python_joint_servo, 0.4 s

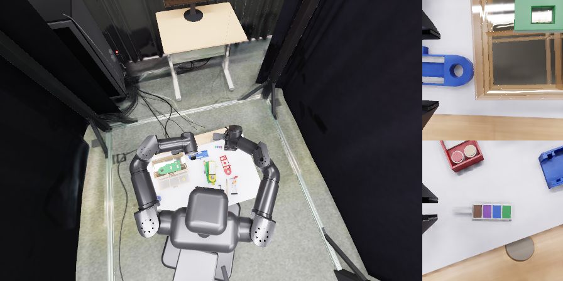R joints -93 -16 123 -72 -47 42 49, 535 -125 87, -1 0 -100, 100 0 -1, 12. L joints -97 27 -118 -95 -99 -65 13, 442 140 93, 1 -1 -100, 95 32 0, 75. Camera 66 -6 1294, 38 2 -92, 8 -100 2
right.servo_j([-1.628, -0.285, 2.153, -1.256, -0.815, 0.725, 0.852])
right.gripper.move(0.012)
left.servo_j([-1.701, 0.467, -2.055, -1.659, -1.722, -1.127, 0.229])
left.gripper.move(0.075)

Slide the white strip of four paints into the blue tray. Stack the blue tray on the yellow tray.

right.gripper.move(0.011)
left.servo_j([-1.691, 0.446, -2.059, -1.634, -1.726, -1.128, 0.233])
left.gripper.move(0.076)
